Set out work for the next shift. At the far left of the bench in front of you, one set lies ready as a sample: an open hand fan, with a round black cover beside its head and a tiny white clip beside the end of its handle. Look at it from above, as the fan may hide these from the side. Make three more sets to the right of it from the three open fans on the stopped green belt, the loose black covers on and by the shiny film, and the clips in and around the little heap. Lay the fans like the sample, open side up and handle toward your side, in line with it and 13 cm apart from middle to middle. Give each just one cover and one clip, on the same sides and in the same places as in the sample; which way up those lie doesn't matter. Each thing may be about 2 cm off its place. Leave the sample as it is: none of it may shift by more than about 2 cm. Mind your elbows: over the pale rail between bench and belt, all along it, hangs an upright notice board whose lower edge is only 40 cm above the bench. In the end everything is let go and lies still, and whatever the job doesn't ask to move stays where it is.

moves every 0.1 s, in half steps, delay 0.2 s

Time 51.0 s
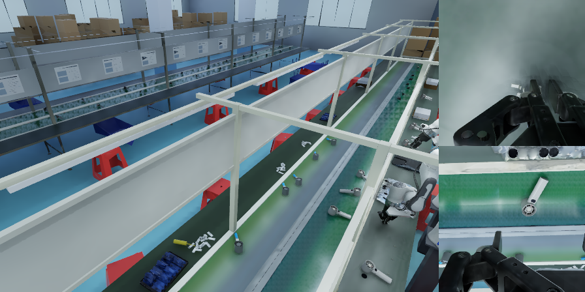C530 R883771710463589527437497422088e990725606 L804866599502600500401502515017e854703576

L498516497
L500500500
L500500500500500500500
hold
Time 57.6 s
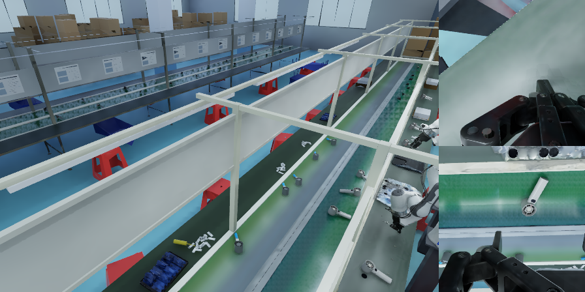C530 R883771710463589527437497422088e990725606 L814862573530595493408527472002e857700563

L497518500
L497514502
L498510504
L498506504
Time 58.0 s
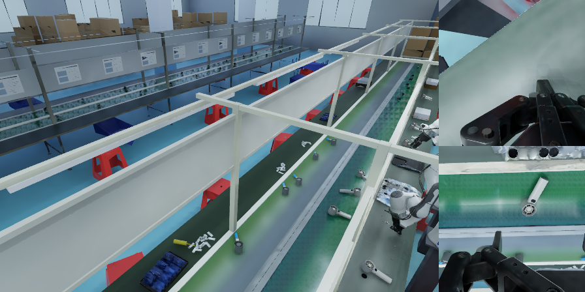C530 R883771710463589527437497422088e990725606 L815864572533594492410529468002e854701566

L499504506
L498502504
hold
hold
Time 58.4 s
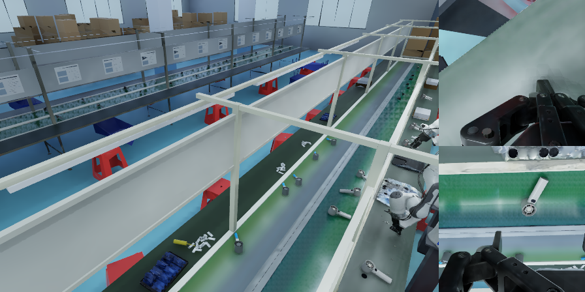C530 R883771710463589527437497422088e990725606 L815865572532594492409529469002e853702567

hold
hold
hold
hold
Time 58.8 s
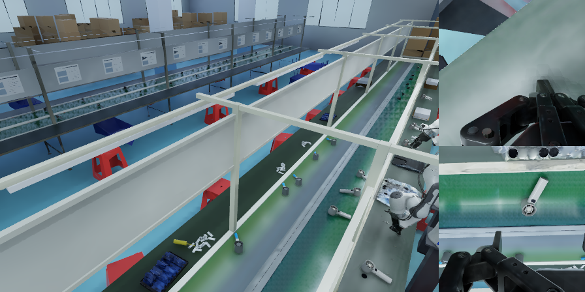C530 R883771710463589527437497422088e990725606 L815865572532594493409529470002e853702567

hold
hold
hold
L503500500500500500520
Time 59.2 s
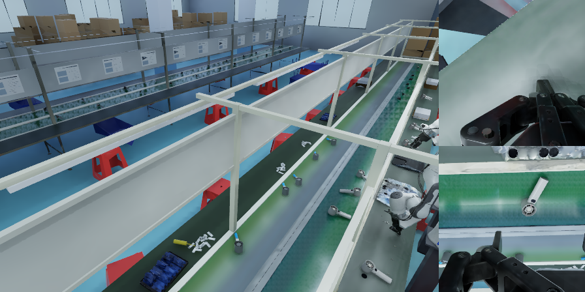C530 R883771710463589527437497422088e990725606 L815865572532594493409529469002e853702567

L503500500500500500520
L503498500500500500518
L503498500500500500509
L500478503
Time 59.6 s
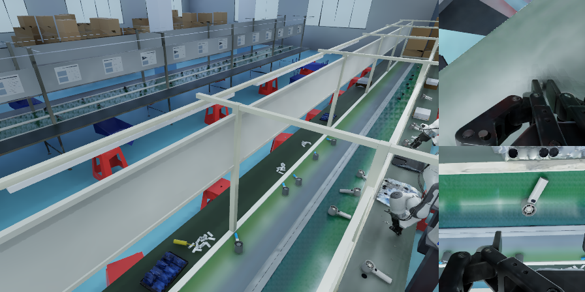C530 R883771710463589527437497422088e990725606 L815865572532594493409529469013e853702567

L499456506501502502500
L489448528503508508524
L483444553504510512524
L483448576507514515521
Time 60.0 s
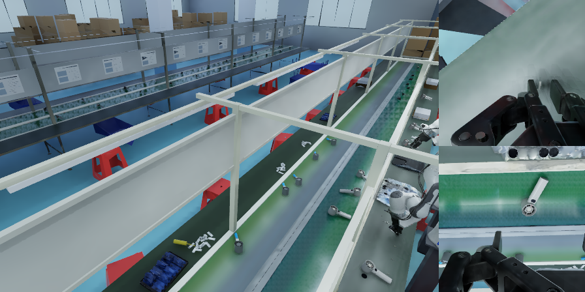C530 R883771710463589527437497422088e990725606 L814864573531595493408528471024e854702566

L487458588505516516512
L494464595504518515500
L497470595503520518500
L504472595502520516500
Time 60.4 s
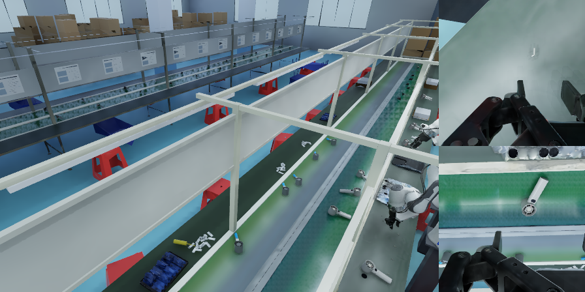C530 R883771710463589527437497422088e990725606 L809858583523597495405522479046e860700563

L512474594501522517500
L522474591501522514500
L531472590501522514500
L543472586500520510500
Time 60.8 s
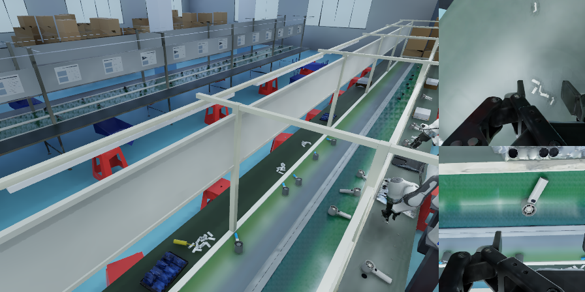C530 R883771710463589527437497422088e990725606 L810855597515599494401515491046e863699563

L551472580499520508500
L560474575498518507500
L565474569498518507500
L571474564498518504500
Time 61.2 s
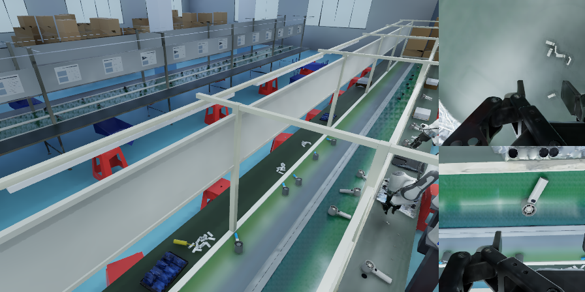C530 R883771710463589527437497422088e990725606 L815852610510599494401510503046e867699564

L575474559497518502500
L580472555496518501500
L583472553494516499500
L586470550494516499500
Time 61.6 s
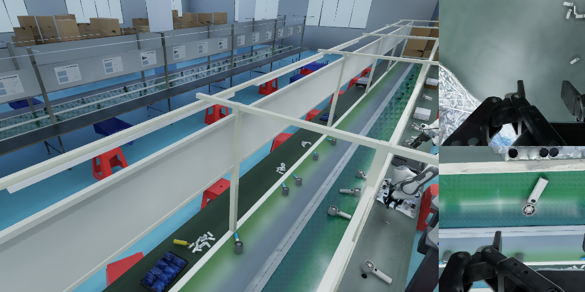C530 R883771710463589527437497422088e990725606 L824850621507600493401507514046e870699565

L586470550494516499500
L591468544492516499500
L595468538490516497500
L597472532492516499500
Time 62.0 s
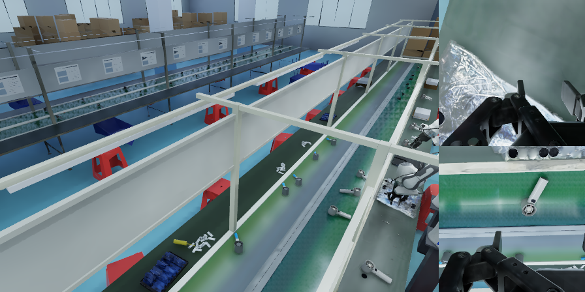C530 R883771710463589527437497422088e990725606 L834848629505600492403507524046e873698564

L598474526493516498500
L600480522494516499500
L600486519496514501500
L599496518498514501500
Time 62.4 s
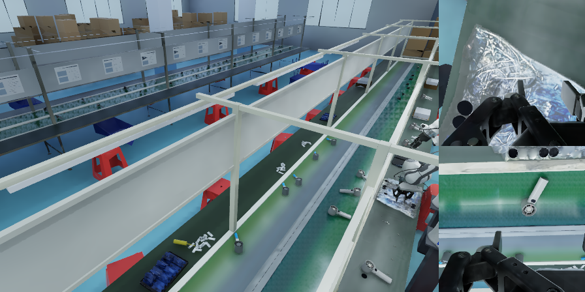C530 R883771710463589527437497422088e990725606 L847846634504599489406507534046e876698564

L599508515501514502500
L595522516505514504500
L592534515509514506500
L588546516511512504500
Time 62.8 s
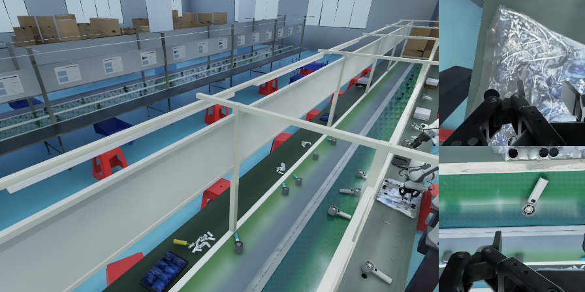C530 R883771710463589527437497422088e990725606 L862846639502599489411507544046e878698564

L581548514511510504500
L563542510510508503500
L553536510507506502500
L543530507507506502500
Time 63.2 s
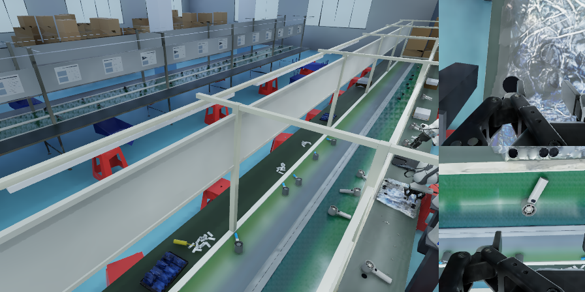C530 R883771710463589527437497422088e990725606 L874851641499600495414502552046e879699568

L539526508505504504500
L534524505505504504500
L531520504505502504500
L524514502
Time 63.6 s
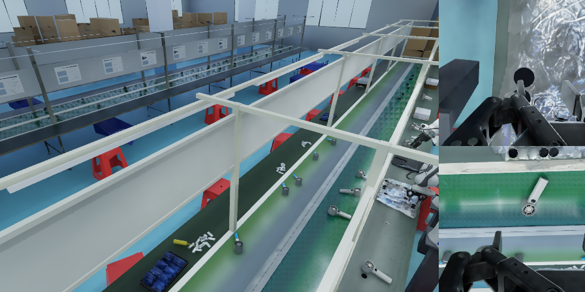C530 R883771710463589527437497422088e990725606 L880855643498600498416499555046e879699574

L521512501502502503500
L521512501
L522512503502502503500
L524514502
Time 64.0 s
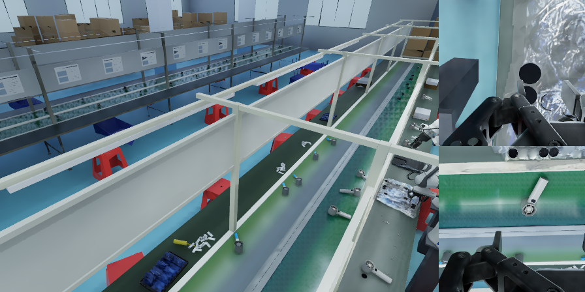C530 R883771710463589527437497422088e990725606 L882857644497600500418498556046e879700577

L520510503
L516508501
L511504502
L510502503
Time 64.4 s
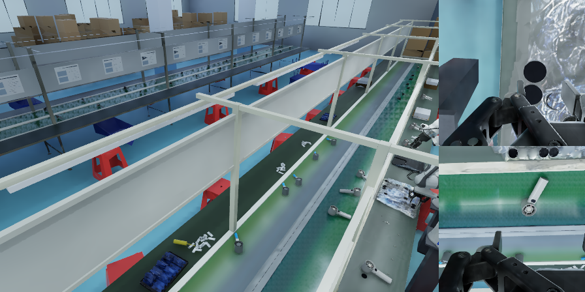C530 R883771710463589527437497422088e990725606 L884859644496600501418497557046e879700578

L510502503
L510502503
L510502503
L507502502
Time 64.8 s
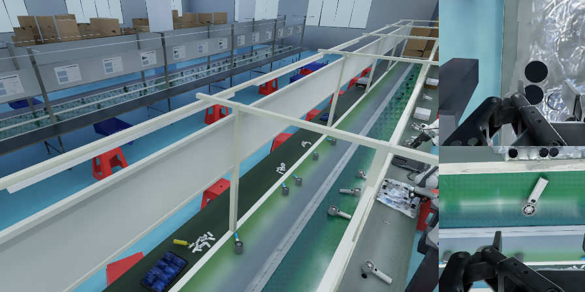C530 R883771710463589527437497422088e990725606 L885859644496600501418496557046e879701579

L502500503
L498500504
L495500504
L497500502
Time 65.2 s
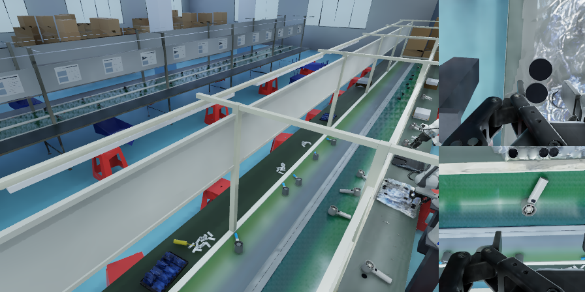C530 R883771710463589527437497422088e990725606 L886859644496600501418496557046e879701579

hold
hold
hold
hold
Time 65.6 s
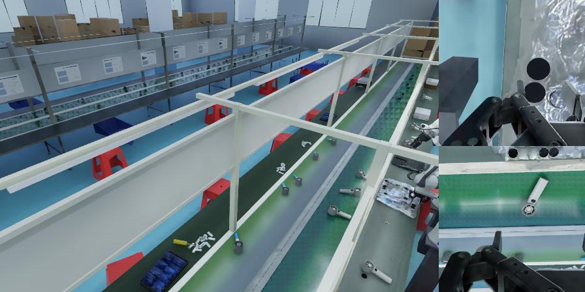C530 R883771710463589527437497422088e990725606 L886859644496600501418496557046e879701580

L498504497
L495510494
L495512494
L494516492
L493518490
L493516490
L493516490
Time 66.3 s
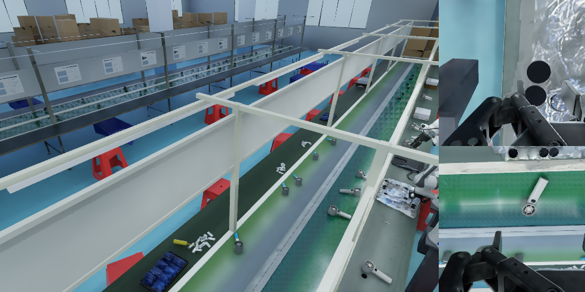C530 R883771710463589527437497422088e990725606 L885861643496600501418496558046e878701581

L493518490
L493514490
L496514491
L498512494
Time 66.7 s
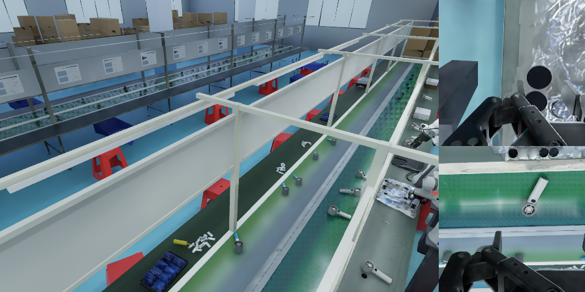C530 R883771710463589527437497422088e990725606 L884863643495600501418496558046e877702584

L499510496
L500510497
L500508500
L501508502
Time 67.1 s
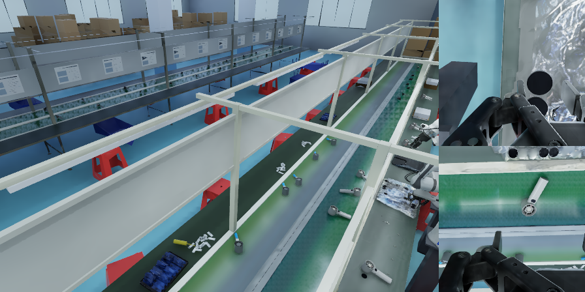C530 R883771710463589527437497422088e990725606 L884865642495600501418496557046e876703586

L502508503
L504508505
L504508505
L504508505
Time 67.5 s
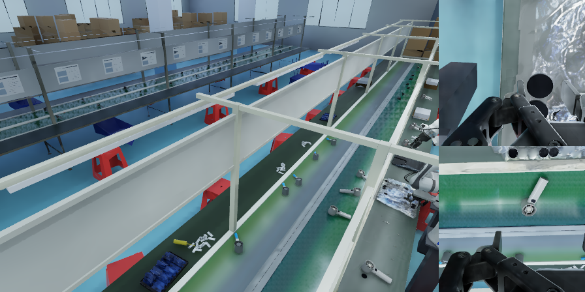C530 R883771710463589527437497422088e990725606 L883866642495600501418496557046e875703588

L504508505
L504508505
L504508505
L500500500
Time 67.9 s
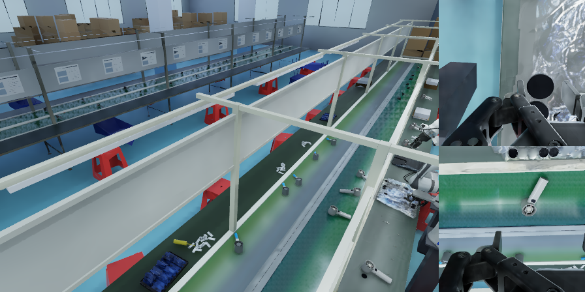C530 R883771710463589527437497422088e990725606 L883867642495600501418496557046e875704589

hold
hold
hold
L500500500500500500473
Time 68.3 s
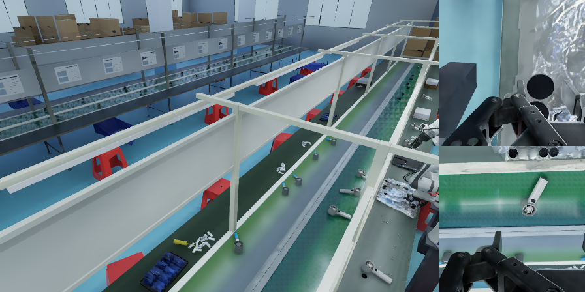C530 R883771710463589527437497422088e990725606 L883867642495600501418496557046e875704590

L500500500500500500473
L502502499500500500476
L505504494499502498485
L502498493499500498490
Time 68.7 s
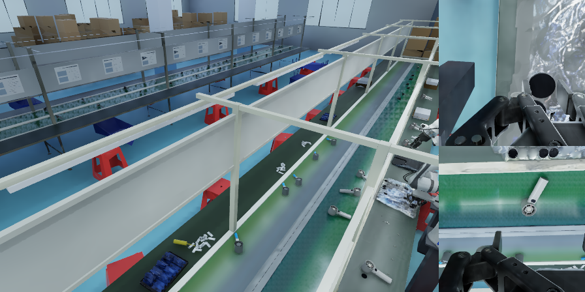C530 R883771710463589527437497422088e990725606 L883867643495600501418495557035e875704590

L502498493499500498490
L501498492497500500490
L500498493
L497498492
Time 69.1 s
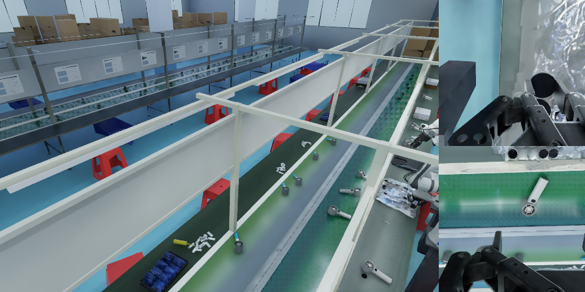C530 R883771710463589527437497422088e990725606 L884867643495600501418496557029e875704590

L495498494
L494498492
L494498492
L494498492
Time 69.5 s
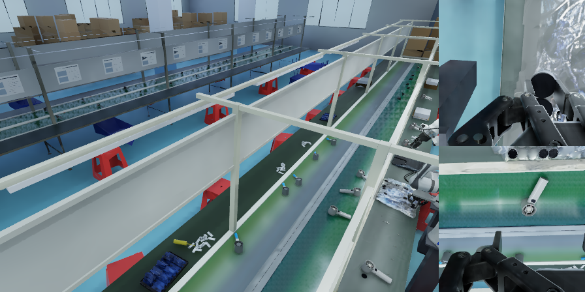C530 R883771710463589527437497422088e990725606 L884867643496600501418496557029e875704590

L494498492
L494498492
L494498492
L494498492
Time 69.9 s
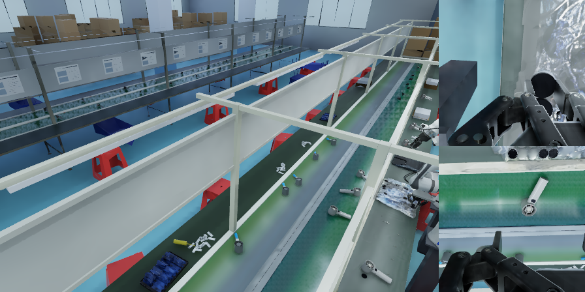C530 R883771710463589527437497422088e990725606 L884867643496600501418496557029e875704590

L495490494
L496480495
L500464497
L501450502
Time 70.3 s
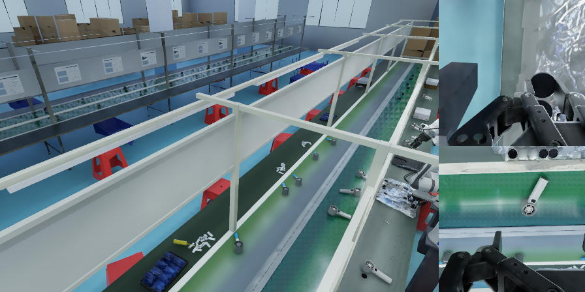C530 R883771710463589527437497422088e990725606 L883867642496600499418497557029e875704588

L502448506507502502490
L500450507507502502490
L498464507507502502490
L499474508506502501490
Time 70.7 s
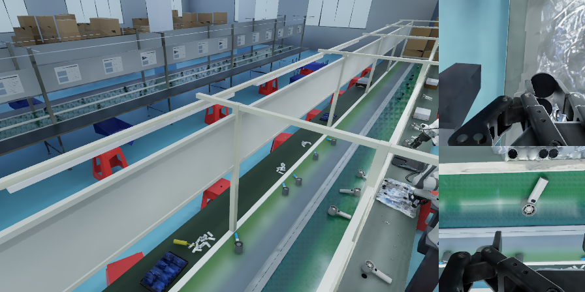C530 R883771710463589527437497422088e990725606 L884862641496600498418498557029e877702583

L502484509
L503488510
L506490511
L504492512
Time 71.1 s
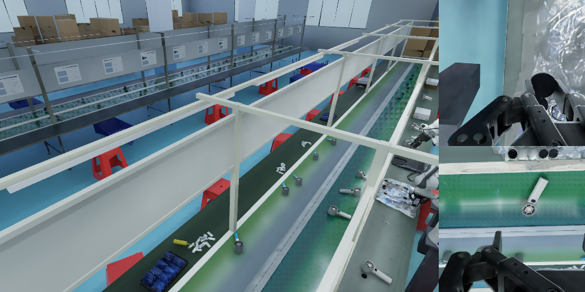C530 R883771710463589527437497422088e990725606 L883860640496600499418497557029e879700578

L506492511
L504494509
L505496506
L504498505
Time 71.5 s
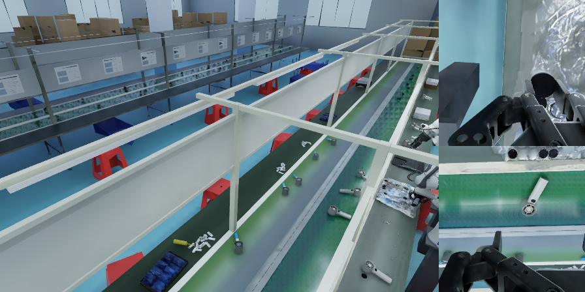C530 R883771710463589527437497422088e990725606 L883859641496600500418497557029e879700577

L504500502
hold
hold
hold
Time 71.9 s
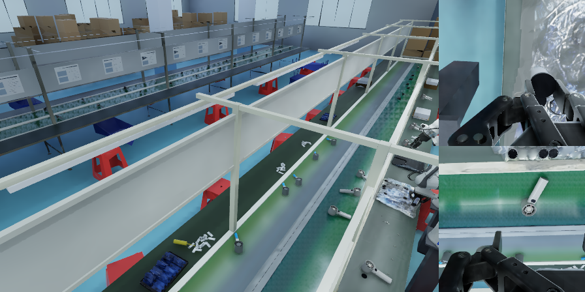C530 R883771710463589527437497422088e990725606 L884858642495600500419496558029e879700577

hold
L482490499497492500490
L466480495495484496490
L443466491490476497490
L426452486488472497490
L419444486486470495490
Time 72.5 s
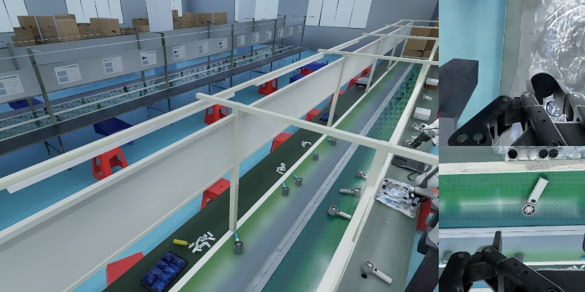C530 R883771710463589527437497422088e990725606 L881858641497600499415498553029e879700575

L413442486486468495490
L409446486486466495490
L407452483488466497490
L404462483490464497490
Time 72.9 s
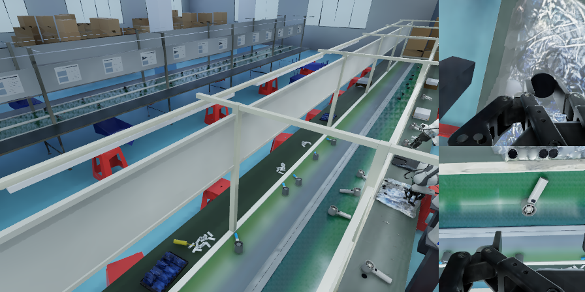C530 R883771710463589527437497422088e990725606 L871851639500600493408502538029e879699567

L403470481492462499490
L401482480493460500490
L400492478496458501490
L400498471498458504490
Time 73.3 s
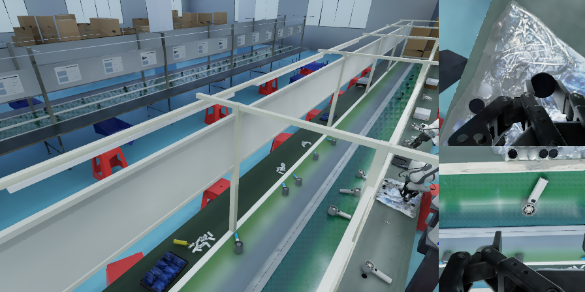C530 R883771710463589527437497422088e990725606 L859846637503600491403505523029e878698563

L399504464498458504490
L402506457498456507490
L402508451498456507490
L405510444499456508490
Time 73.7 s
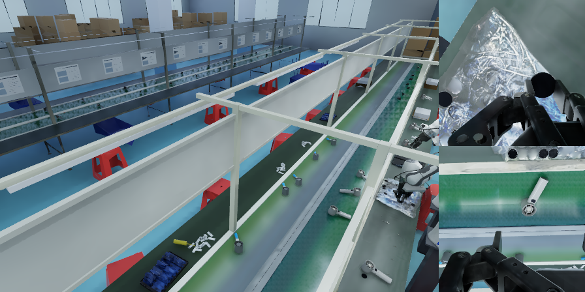C530 R883771710463589527437497422088e990725606 L845845633506599492400506500029e877698562

L408514439499456508490
L413516433500456510490
L415516429499456508490
L420514425499458508490
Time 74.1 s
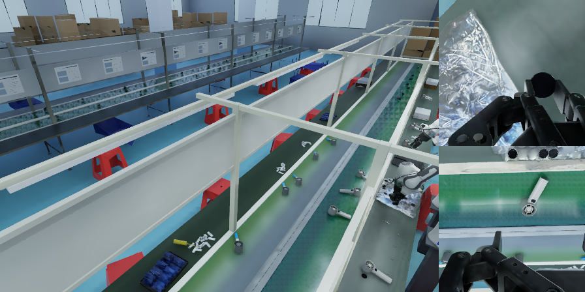C530 R883771710463589527437497422088e990725606 L834845628506600493402505480029e875698561

L422514424499458508490
L425512421499458508490
L425512419499458508490
L427512417497458510490
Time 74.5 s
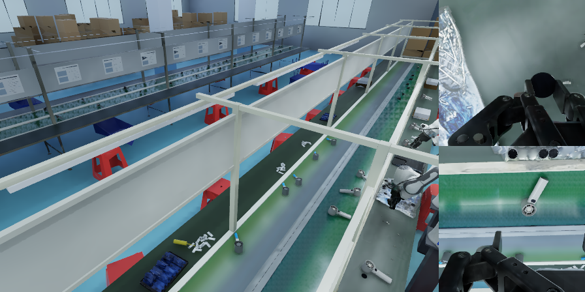C530 R883771710463589527437497422088e990725606 L822847617506600495410503457029e874698560

L428514416497458510490
L431514417499458508490
L431516417498458507490
L430518415498458507490
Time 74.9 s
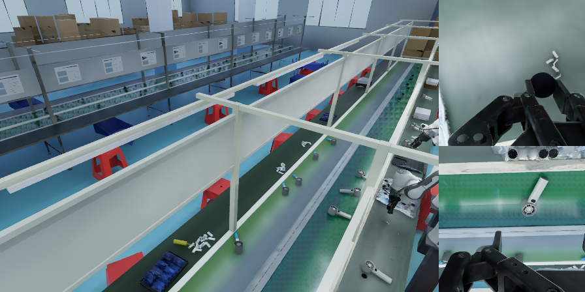C530 R883771710463589527437497422088e990725606 L812847606504600496421501439029e873698559

L428518416496458505490
L428518416496458505490
L424518417496458505490
L421518417495458506490
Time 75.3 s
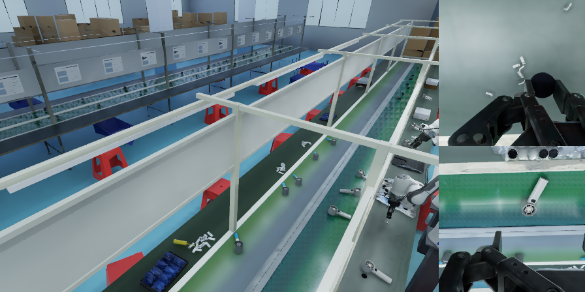C530 R883771710463589527437497422088e990725606 L804848595503600498435501424029e871698558

L420518415494458505490
L420520415495458504490
L419520413495460504490
L419520413495458504490
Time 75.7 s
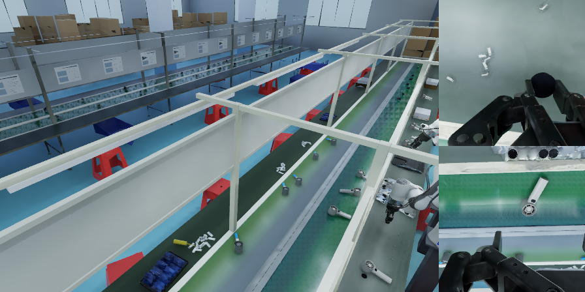C530 R883771710463589527437497422088e990725606 L796849586502600500451501413029e868698558

L420522415497458502490
L421522417497456502490
L423522415497456502490
L422522414497456502490
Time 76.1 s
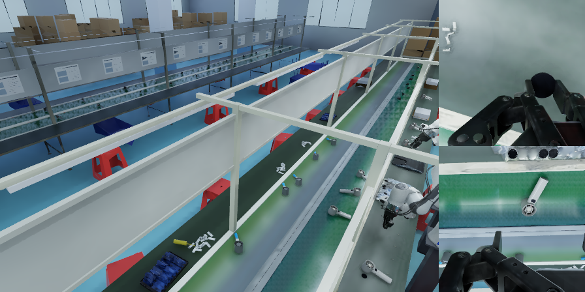C530 R883771710463589527437497422088e990725606 L785850573501600500471500404029e862699559

L420524412497456502490
L422524411498456501490
L422524411497456500490
L422524408497458500490
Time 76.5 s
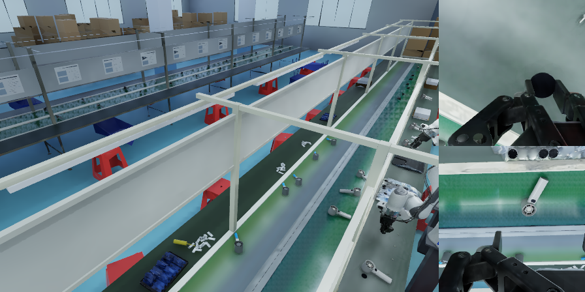C530 R883771710463589527437497422088e990725606 L776851563499600501492501400029e855701560

L422524408497458500490
L425524409496458498490
L428526409498458497490
L429526411499456496490
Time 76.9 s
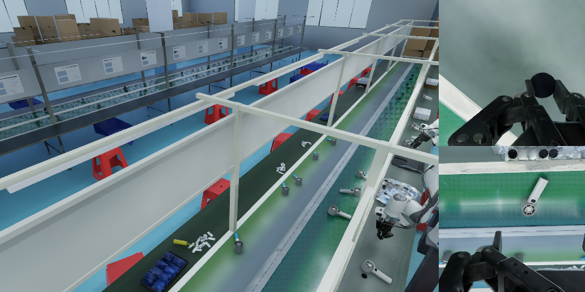C530 R883771710463589527437497422088e990725606 L766852552497600502513503401029e847704561

L432526411501456494490
L431526409500456493490
L431526409500456493490
L431526409501456494490
